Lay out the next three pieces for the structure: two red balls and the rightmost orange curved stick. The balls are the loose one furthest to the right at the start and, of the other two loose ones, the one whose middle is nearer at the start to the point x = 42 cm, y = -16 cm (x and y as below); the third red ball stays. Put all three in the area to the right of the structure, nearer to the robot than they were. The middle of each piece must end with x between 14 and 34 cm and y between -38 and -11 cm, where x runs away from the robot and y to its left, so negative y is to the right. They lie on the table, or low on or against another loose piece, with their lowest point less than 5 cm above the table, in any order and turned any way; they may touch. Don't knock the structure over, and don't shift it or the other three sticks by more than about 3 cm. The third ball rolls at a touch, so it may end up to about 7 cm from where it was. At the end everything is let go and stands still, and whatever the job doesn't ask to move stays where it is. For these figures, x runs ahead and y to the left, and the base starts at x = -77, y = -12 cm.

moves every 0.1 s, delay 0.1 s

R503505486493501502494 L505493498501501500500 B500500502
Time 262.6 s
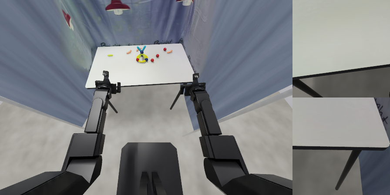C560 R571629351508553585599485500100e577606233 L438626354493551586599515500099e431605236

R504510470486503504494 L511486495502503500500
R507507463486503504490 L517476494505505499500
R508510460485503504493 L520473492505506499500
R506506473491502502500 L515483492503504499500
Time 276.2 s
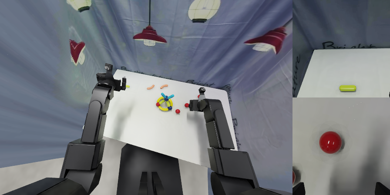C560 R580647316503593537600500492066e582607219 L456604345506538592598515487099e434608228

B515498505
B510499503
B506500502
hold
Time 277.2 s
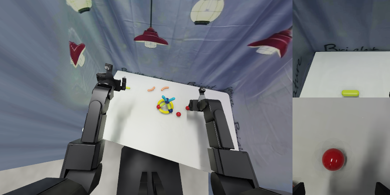C560 R580648315504592539600500491066e581607217 L456604344507538592598515487099e433608228

R493530505
R492524508
R490517510
R490514509
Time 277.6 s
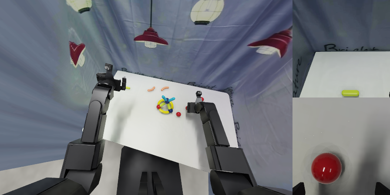C560 R581659316505593537600498491066e581607219 L456604344507538592598515487099e433608228

R489512507
R490509507
R490508507
R490507508
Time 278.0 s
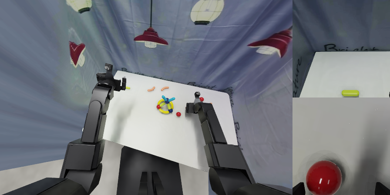C560 R581663317505593537599499490066e581608221 L456604344507538592598515487099e433608228

R489507508
R489507508
R489504506
R489502505
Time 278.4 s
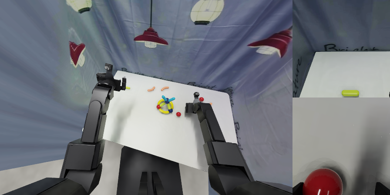C560 R581666318505593537599499490066e580608223 L456604344507538592598515487099e433608228

R489500505
R489500505
R489499505
R489499505
R491499504
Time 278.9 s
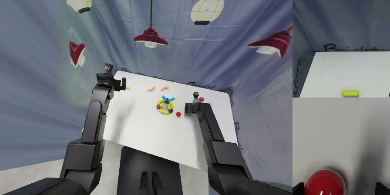C560 R580666318505593537600499490066e580608223 L456604344507538592598515487099e433608228

R496499502
hold
hold
R499500501501500500460
